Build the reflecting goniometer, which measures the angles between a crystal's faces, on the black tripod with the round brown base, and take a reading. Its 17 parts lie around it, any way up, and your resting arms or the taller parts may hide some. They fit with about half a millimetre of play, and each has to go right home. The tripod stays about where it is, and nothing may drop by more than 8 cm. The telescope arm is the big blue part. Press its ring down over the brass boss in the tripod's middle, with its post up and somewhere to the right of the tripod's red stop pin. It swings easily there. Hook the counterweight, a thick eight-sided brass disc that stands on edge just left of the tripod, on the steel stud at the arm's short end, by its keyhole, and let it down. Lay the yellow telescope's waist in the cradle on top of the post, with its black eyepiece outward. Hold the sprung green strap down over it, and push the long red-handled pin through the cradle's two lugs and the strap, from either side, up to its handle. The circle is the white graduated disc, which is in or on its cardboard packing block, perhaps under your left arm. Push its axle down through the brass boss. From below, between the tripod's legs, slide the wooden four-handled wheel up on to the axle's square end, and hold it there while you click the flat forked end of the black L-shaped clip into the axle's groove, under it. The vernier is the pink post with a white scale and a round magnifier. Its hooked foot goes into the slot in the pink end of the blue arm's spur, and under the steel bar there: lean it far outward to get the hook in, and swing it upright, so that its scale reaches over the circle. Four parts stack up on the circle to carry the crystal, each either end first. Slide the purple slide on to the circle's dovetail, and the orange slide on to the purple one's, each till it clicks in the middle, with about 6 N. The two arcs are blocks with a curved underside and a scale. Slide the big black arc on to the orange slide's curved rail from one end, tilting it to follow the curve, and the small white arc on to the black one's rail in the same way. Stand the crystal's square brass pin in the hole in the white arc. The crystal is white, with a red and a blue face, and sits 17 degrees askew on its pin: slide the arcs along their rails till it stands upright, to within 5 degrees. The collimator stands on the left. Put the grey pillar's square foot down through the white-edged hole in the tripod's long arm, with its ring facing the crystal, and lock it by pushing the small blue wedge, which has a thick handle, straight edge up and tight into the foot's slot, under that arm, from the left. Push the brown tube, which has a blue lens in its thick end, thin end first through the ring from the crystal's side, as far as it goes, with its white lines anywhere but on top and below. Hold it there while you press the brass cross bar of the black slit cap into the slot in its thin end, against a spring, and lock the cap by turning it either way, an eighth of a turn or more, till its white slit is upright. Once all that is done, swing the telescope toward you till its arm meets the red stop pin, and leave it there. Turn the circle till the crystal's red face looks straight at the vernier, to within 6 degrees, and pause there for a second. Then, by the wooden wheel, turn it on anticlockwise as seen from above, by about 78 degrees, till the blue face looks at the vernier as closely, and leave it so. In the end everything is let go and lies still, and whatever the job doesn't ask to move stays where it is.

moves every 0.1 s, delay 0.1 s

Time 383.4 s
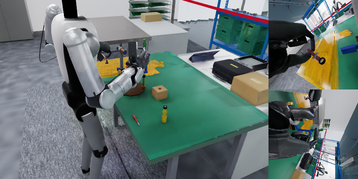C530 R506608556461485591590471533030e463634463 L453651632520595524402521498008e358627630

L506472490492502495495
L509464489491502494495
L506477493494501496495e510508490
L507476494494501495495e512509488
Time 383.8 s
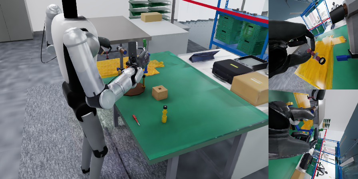C530 R506608556461485591590471533030e463634463 L455641629524596514403525498008e361628629

L508472489491501495495
L511465487490501493495
L512466486488501492495
L513467484486502492495
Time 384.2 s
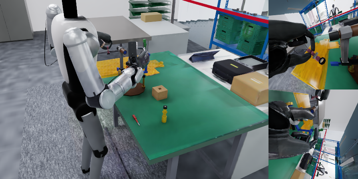C530 R506608556461485591590471533030e463634463 L458629623532595498405532496008e369632623

L510476488490501494495
L511477486489501493495
L513476481485502492495e520505484
L515476479482502491495e520504482
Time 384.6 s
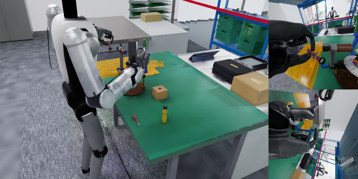C530 R506608556461485591590471533030e463634463 L462619616540589480408540493008e377635616

L515480480483502491495
L515484479482502492495
L515486478482502492495
L512490482485501494495
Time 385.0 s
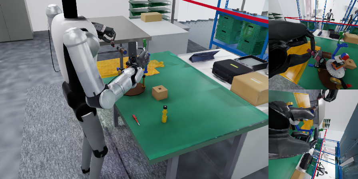C530 R506608556461485591590471533030e463634463 L467612609548578460413546486008e383636609

L509494485489501496495
L508496487490501497495
L508496487490501497495
L507497489492501497495e499500494
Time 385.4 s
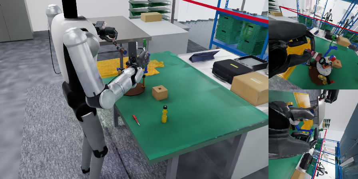C530 R506608556461485591590471533030e463634463 L471610603552568448415549479008e385636603

L506498490493501498495e498500497
L505500491494501499495
L505500491494501498495
L505499491493501498495
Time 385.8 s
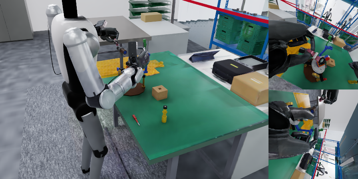C530 R506608556461485591590471533030e463634463 L473609600553561441417549475008e385636600

L505500491493500498495
L506499491493500498495e497500498
L506500491494501499495e497500502
L505501491494501499495
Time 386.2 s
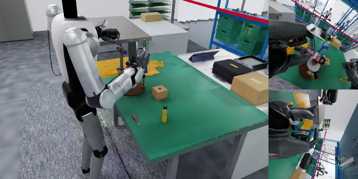C530 R506608556461485591590471533030e463634463 L476608596555553435418549471008e385636597

L505499491494501498495
L505499490494501498495
L506500491494500498495e498500502
R497500500499501499500 L506500491493500499495e497500504
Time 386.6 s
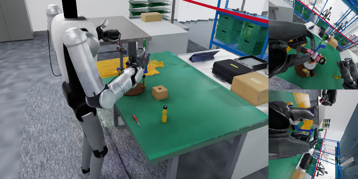C530 R506608556461485591590471533030e463634463 L477608593556546431419549467008e384636596

R495500501e492502502 L505502490494501500495
R493499501e492502502 L506500490494501499495
R494498501500501499500 L506500490493501499495
R494498501 L506500491493501499495e498500503
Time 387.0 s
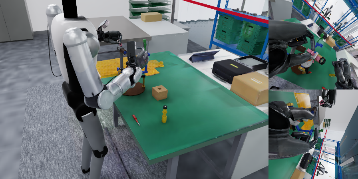C530 R504608556462486591590470533030e461635464 L479608589556539427419547464008e384636596

R493499501499501499500 L505499490493501498495e497501507
R493499501 L505501491495501499495
R493499502499500499500 L506501490494501499495
R493498502 L506500490493500499495
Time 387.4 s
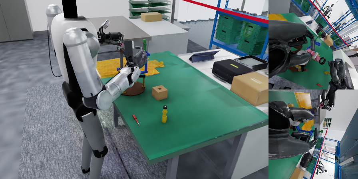C530 R502608557463488592590470532030e460635463 L482608586556531423420545460008e384636597

R493498501500501499500 L506500489493500499495e500500504
R493499501500501498500 L506499490493501499495e500501508
R493499501 L505501490494501500495
R494498501499501499500 L506500490494500499495
